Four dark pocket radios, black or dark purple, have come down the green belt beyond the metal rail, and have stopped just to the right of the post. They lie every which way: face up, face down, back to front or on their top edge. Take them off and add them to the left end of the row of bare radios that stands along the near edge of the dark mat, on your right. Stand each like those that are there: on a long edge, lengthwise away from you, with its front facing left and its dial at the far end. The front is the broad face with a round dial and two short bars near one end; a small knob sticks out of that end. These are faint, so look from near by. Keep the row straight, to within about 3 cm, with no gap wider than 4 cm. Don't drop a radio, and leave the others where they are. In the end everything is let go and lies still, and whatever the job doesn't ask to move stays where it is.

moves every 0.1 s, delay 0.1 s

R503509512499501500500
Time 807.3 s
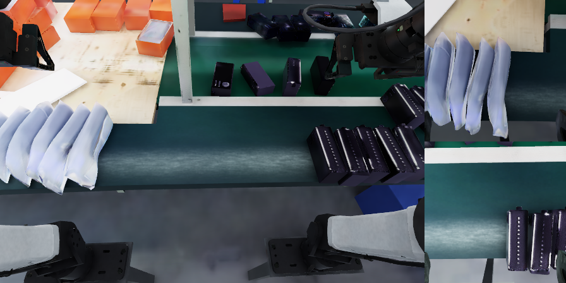C555 R570570340498590543600501502098 L417569330496586550600500509098

R506518523498502500500
R508525532497502500500
R510529536497503500500
R510528537499503500500
R510526536500504500500
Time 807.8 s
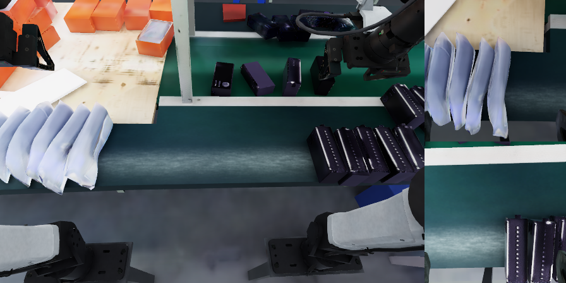C555 R572579350499592538600501501098 L417569330496586550600500509098

R510527536500504500500
R510529536500504500500
R509530534500504500500
R509530534500504499492
R509530535500504499492
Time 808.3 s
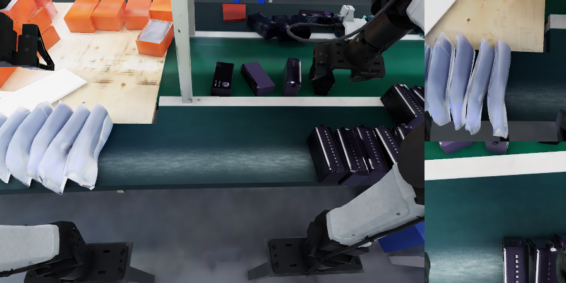C555 R575591363500593536600502497095 L417569330496586550600500509098

R509529535501504499495
R509529537501505499495
R508527539503505499500
R508524539503505499500
R506519543506505498500
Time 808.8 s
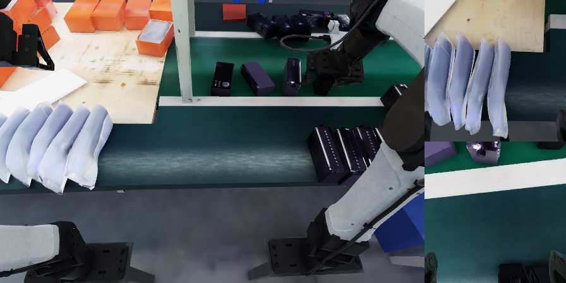C555 R579605375502594533600501492087 L417569330496586550600500509098

R504514547507505498500
R502512548508505498500
R501511550509505498500
R501510549509506498500
R500508547509505498500
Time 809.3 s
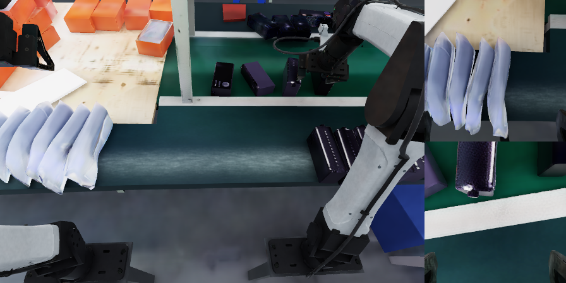C555 R580613391506592538599500486087 L417569330496586550600500509098

R500503536507504498500
R499501530507504499500
R499500527506504499500
R499501527506504499500
R498502525505503499500
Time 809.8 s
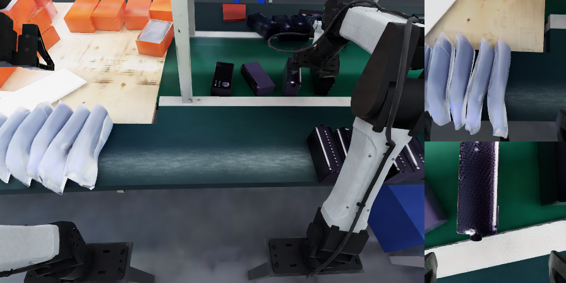C555 R580615402509589544598500482087 L417569330496586550600500509098

R498502521505502499500
R498501518504502499500
R498500517504502499500
R498499517504502499500
R498500517504502499500
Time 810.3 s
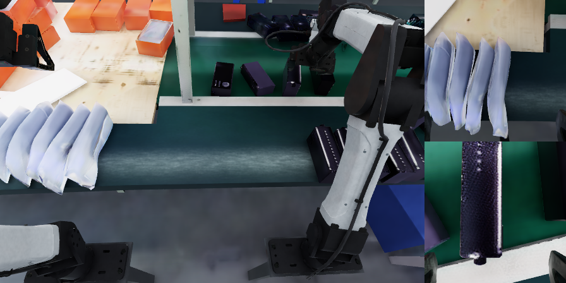C555 R579617406510588546598500480087 L417569330496586550600500509098

R498501516504502499500
R498500513503501500500
R498500510
R498498508
R498498507
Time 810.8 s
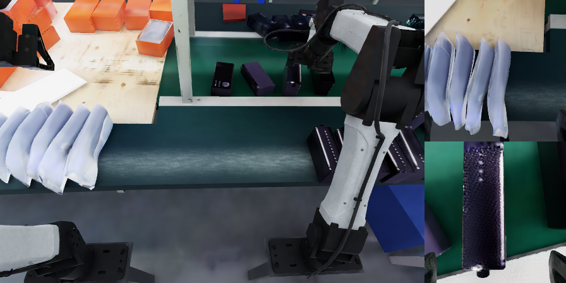C555 R579617408511587548598500479087 L417569330496586550600500509098

R498499507
R498499507
R498499506
R499500504
R500500502
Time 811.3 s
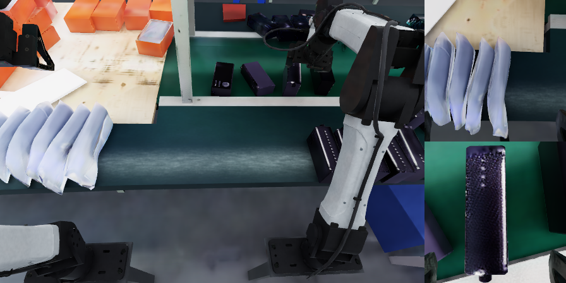C555 R579617410510587549598500479087 L417569330496586550600500509098

hold
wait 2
R499512509
R498524518
R497529520
R498535519
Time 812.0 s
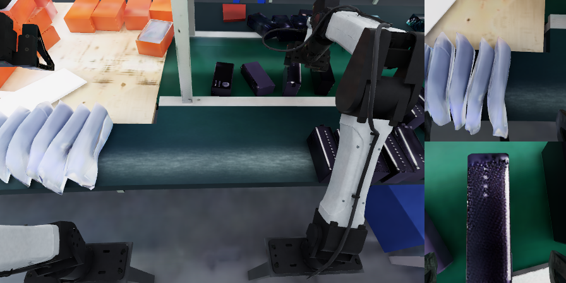C555 R579623415511586549598500478087 L417569330496586550600500509098

R501533519
R503524519
R504519516
R504516513
R504511511
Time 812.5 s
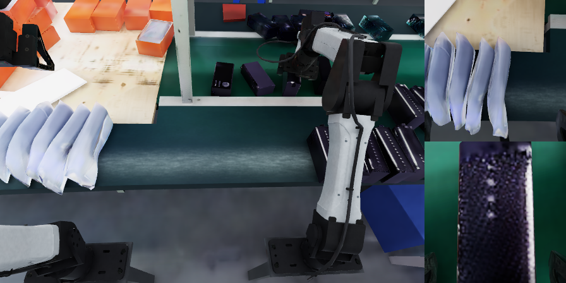C555 R578635421510587548598500479087 L417569330496586550600500509098

R503508507
R503504503
R503501501
R503499501500500499460
R503500500500500499460
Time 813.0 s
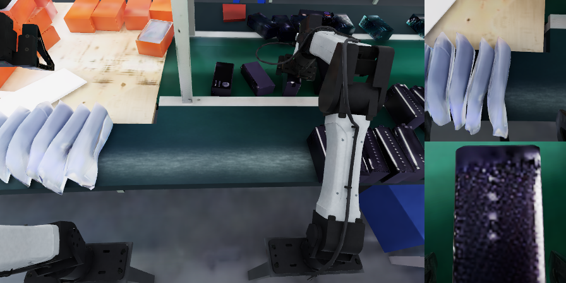C555 R579636423510586549598500479068 L417569330496586550600500509098

R503501499500500499460
R501502499500500500460
R500502499500499501460
R499503499500499501460
R499502499500499501460
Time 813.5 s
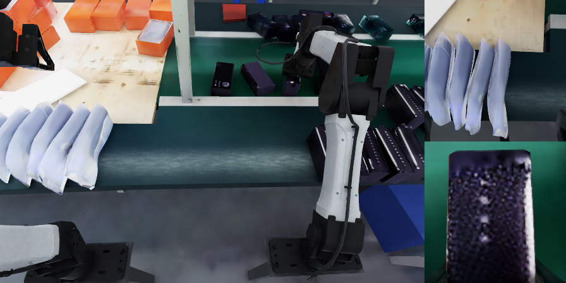C555 R579636423512586549597499478046 L417569330496586550600500509098

R499487500
R499472501
R498456499499501501490
R499442498500504500490
R499444487500512500490
R500455474498520501490
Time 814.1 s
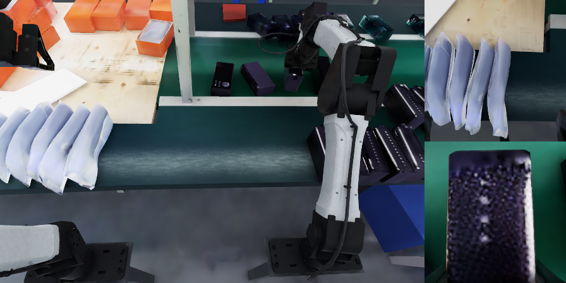C555 R579625424511586549597501476046 L417569330496586550600500509098

R497468461496525501490
R494463458498528500490
R494456459502529499490
R495453462506530498490
R497458459507531497490
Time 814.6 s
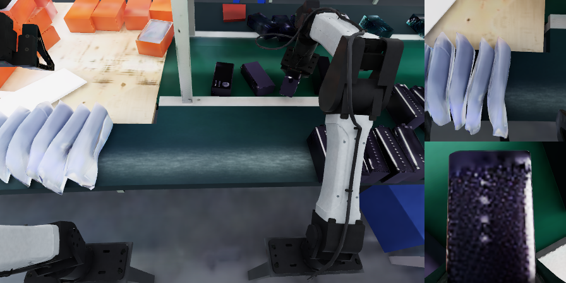C555 R575625409521592534586499450046 L417569330496586550600500509098

R498465457506532497490
R497471456507532496490
R497475456507531496490
R500474465507525495490
R501474467508523495490
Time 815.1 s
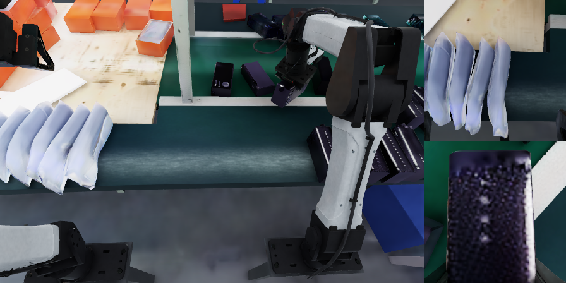C555 R571624392531592524566498425046 L417569330496586550600500509098

R502476464508523494490
R502478463507522494490
R500481462507521493490
R501482464507520493490
R503484464506519493490
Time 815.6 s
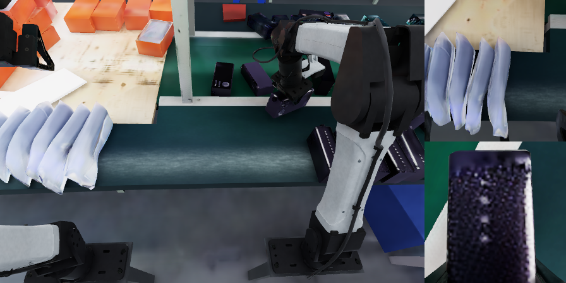C555 R567626378538591518547498412046 L417569330496586550600500509098

R504483470506517493490
R508485478506513493490
R510488484505509493490
R512489489504507493490
R511487493505505493490
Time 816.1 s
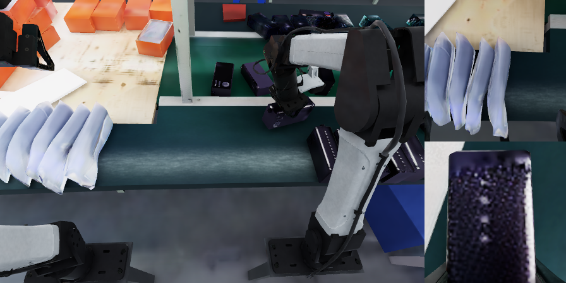C555 R567630370541590513535498406046 L417569330496586550600500509098

R511486495505504493490
R511488494504503493490
R511490493503503494490
R511492492502503494490
R510492492501503495490
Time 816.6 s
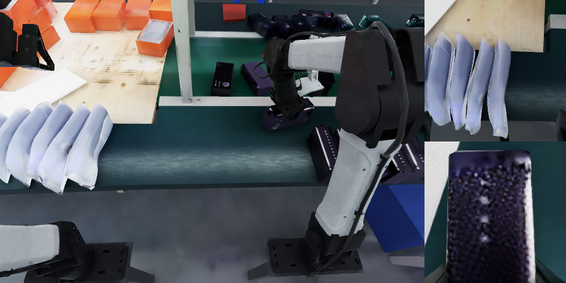C555 R567631370543589516533501406046 L417569330496586550600500509098

R509492493500503495490
R509491493500503495490
R509492492500502495490
R509492492500502495490
R509492492500502495490
